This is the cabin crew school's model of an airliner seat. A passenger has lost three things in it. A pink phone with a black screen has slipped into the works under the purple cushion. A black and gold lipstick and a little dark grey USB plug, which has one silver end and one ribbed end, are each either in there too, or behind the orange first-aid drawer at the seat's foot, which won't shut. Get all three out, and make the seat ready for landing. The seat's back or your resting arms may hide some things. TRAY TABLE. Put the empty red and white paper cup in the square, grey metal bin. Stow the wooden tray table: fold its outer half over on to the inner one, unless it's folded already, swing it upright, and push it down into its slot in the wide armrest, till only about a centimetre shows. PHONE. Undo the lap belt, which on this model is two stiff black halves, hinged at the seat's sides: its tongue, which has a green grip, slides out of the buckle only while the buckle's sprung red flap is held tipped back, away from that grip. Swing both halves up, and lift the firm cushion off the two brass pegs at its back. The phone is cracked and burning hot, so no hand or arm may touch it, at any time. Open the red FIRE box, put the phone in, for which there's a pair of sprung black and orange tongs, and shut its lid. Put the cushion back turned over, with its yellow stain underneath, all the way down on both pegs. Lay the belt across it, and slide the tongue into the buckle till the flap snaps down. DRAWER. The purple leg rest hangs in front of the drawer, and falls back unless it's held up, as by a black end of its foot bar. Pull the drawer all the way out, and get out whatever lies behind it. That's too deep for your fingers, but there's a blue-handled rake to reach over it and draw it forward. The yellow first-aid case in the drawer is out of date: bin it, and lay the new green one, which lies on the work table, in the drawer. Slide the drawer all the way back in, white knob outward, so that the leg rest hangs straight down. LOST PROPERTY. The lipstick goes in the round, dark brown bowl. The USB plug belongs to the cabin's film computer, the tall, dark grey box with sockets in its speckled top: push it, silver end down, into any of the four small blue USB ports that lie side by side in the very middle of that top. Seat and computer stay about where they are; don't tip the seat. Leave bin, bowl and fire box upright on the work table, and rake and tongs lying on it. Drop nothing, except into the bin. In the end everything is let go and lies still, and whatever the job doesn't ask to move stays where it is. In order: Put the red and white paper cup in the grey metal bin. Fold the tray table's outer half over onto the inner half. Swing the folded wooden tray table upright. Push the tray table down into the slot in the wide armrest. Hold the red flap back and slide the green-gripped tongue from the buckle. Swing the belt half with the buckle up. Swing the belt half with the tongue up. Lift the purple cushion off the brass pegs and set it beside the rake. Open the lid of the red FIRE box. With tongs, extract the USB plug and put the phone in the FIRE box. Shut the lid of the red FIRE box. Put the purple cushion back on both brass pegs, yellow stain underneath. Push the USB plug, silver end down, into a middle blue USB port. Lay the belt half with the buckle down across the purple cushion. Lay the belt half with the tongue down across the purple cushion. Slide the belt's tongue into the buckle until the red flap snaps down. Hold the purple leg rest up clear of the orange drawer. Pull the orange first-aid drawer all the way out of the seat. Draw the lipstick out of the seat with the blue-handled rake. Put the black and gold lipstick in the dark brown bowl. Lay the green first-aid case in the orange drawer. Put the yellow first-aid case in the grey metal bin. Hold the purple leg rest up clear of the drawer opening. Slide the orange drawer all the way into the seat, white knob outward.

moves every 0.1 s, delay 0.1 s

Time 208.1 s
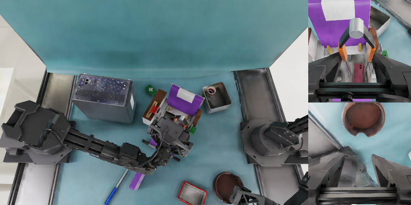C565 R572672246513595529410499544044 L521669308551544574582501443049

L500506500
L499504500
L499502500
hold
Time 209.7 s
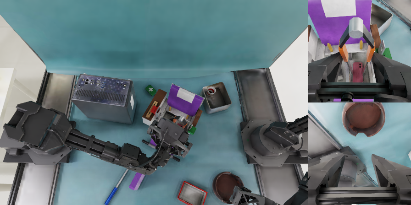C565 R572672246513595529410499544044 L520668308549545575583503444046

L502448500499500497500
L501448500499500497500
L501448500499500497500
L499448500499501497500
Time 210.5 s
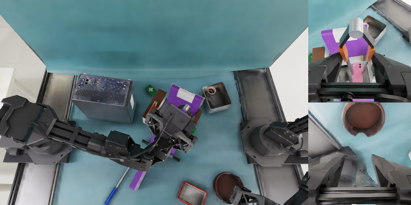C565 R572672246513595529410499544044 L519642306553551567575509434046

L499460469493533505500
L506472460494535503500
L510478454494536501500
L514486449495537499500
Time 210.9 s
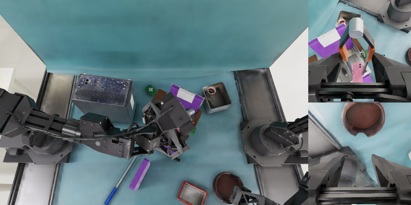C565 R572672246513595529410499544044 L520634294570560537540509409046

L517490447496537497500
L520500446496536495500
L521507444495535493500
L522521446495531493500
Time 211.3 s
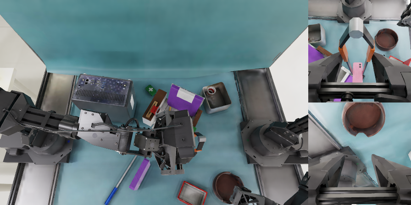C565 R572672246513595529410499544044 L526634275581559500495506400046

L523531449495526494500
L520540452494521495500
L518544455494518496500
L513545457494513496500
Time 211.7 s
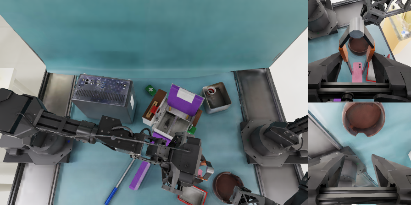C565 R572672246513595529410499544044 L533648259580554474466505406046

L509545458494510497500
L504540465495507498500
L502535474496504499500
L501528486496501499500
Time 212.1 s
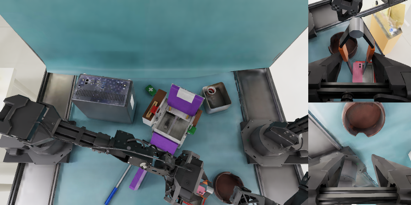C565 R572672246513595529410499544044 L535664249578552464457502410046

L501524492
L500516494
L500510495
L500504494
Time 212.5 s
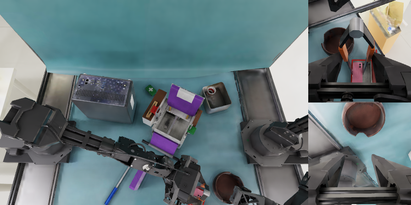C565 R572672246513595529410499544044 L535671248578551463457501410046

L500501495
L500499494
L500498495
L500499494
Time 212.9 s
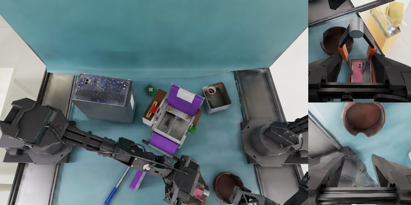C565 R572672246513595529410499544044 L535672248578551463457500410046

L500499494
L500498494
L500498494
L500498494
L500498494
L500498494
L500497495
L500497496
L500497496
L500497497
L501498498
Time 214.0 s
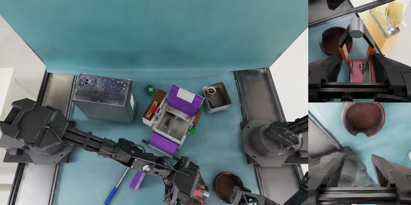C565 R572672246513595529410499544044 L535672247578551463457500410046

L501499499
L501498500
L501498500
L501498500
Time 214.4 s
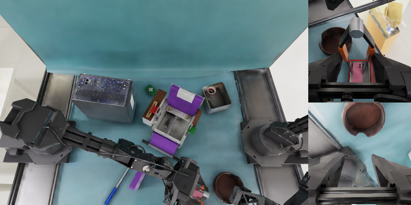C565 R572672246513595529410499544044 L535672247578550463457500410046

L501498500
L501498500
L501498500
hold
L501498500
L501502499
L501506498
L500516497
L499524496
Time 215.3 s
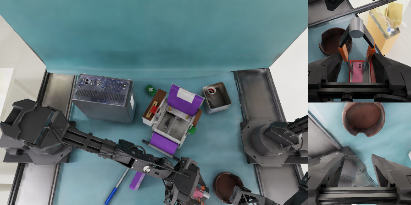C565 R572672246513595529410499544044 L535673246578549462456501410046

L498526497
L498524498499498502500
L498518499498498502500
L498514499498499502500
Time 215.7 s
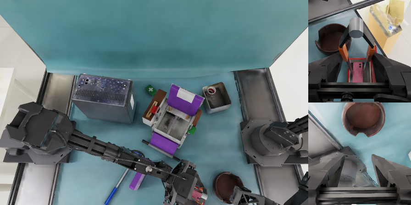C565 R572672246513595529410499544044 L535680246579550463457502410046

L498508500
L498504500
L498503500
L498504500
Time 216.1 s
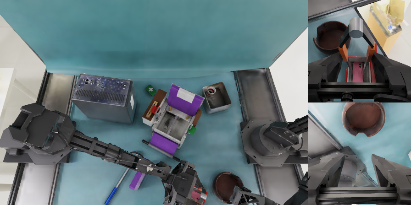C565 R572672246513595529410499544044 L535682246579550463457501410046

L498504500
L498503500
L498503500
L498503500
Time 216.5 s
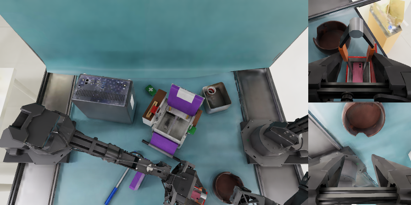C565 R572672246513595529410499544044 L535682246579550463457500410046

L498503500
L498503500
L499502500
hold
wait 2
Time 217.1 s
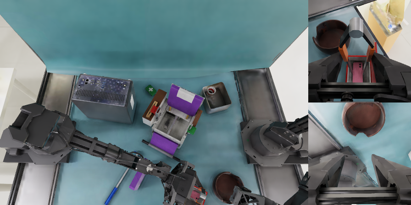C565 R572672246513595529410499544044 L535682246578550463457501410046

hold
hold
hold
hold
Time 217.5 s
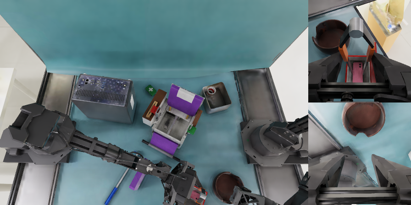C565 R572672246513595529410499544044 L535682246578550463457500410046

hold
L500503500
L500506500
L500508500
L499508500
L499505500
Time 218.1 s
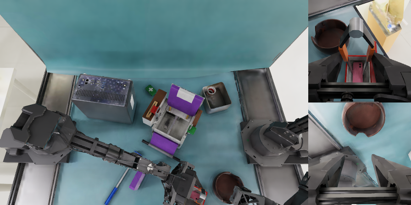C565 R572672246513595529410499544044 L535683245578549462457500410046

L499505501
L499505501
L498505500
L498505500
